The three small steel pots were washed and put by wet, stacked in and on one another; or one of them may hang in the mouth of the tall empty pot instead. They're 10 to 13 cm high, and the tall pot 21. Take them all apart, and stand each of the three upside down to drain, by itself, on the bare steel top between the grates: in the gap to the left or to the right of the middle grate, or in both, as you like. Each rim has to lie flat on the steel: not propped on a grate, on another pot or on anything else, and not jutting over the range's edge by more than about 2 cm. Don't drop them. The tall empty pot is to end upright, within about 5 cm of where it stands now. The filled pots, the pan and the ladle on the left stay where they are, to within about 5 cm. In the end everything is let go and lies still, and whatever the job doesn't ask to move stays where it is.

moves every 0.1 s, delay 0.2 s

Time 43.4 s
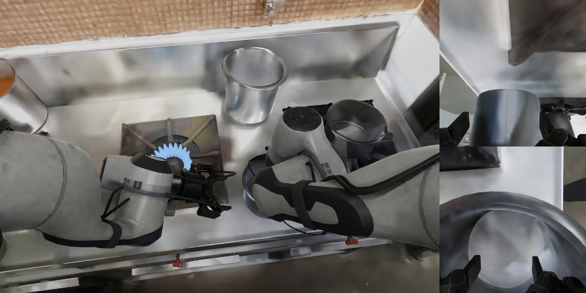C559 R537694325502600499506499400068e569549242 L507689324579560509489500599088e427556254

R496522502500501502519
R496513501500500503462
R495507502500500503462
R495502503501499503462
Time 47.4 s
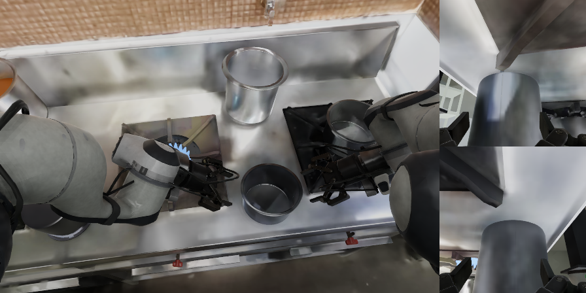C559 R562695330425565490514501401087e569561269 L510693327578563495506500600088e426561263

R501491497 L500503501
R492506494 L511517498
R484520491 L521532496
R476529488 L531539495
R473535485 L537542496
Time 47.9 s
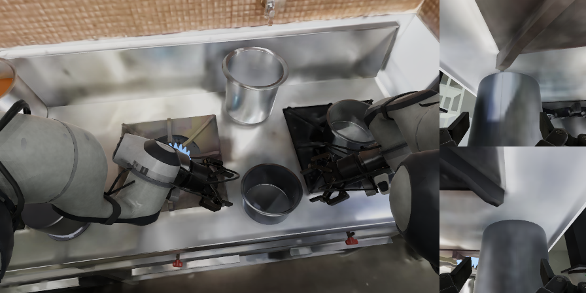C559 R560695331424564491513501401087e568562270 L511694326578563494507501600088e426563265

R478528486 L533530500
R484517489 L526518504503498499500
R490504493 L518505506503498498500
R493495495 L512496507503498498500
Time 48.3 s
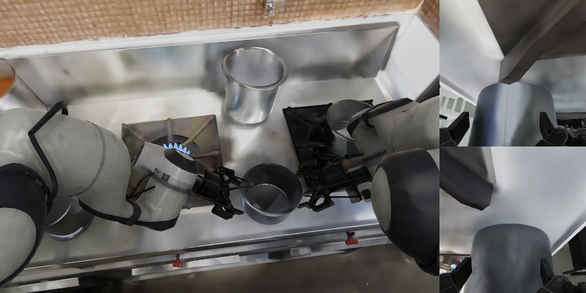C559 R552704328423563489514500401087e566564272 L520704324577563492508503600088e428569272

R491490496499500501500 L512490504503499498500
R489486496 L514488502502499498500
R486482496499500502500 L516485499502500497500
R483478495499500503500 L518482498502500497500
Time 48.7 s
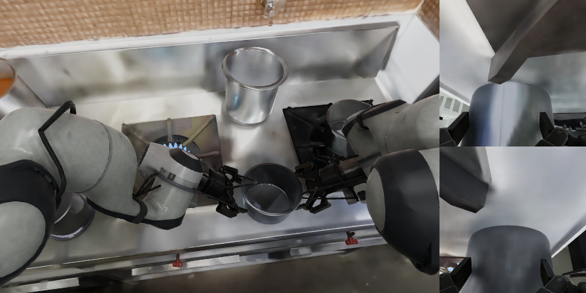C559 R551704327424564489514500401087e565565273 L522703326577563493508502600088e429570273

R481473494499500504500 L520477495501500496500
R479468492498500504500 L522473492501501496500
R478462489501500504500 L523466489503501496500
R477457486503500504500 L524460486505501495500
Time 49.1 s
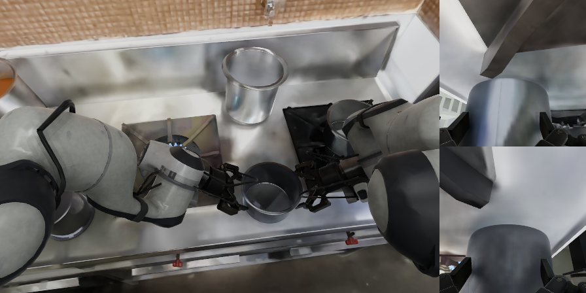C559 R551703328423563490514501401087e566563271 L522702328578563494507500600088e429569272

R476460485502500505500 L523464485504501495500
R474466483500499505500 L521470483503501496500
R472472483498499506500 L520477483502501496500
R472478484497498505500 L519482484501501496500
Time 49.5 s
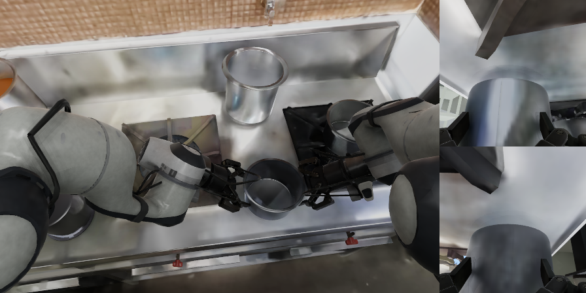C559 R553697329424564495512506401087e568560266 L523696328578563496508496600088e430567269

R472481486497498505500 L520484485501501495500
R473481487497497505500 L520485486501501495500
R473481488497497505500 L521484487501501495500
R473481488497498505500 L521484487501501495500
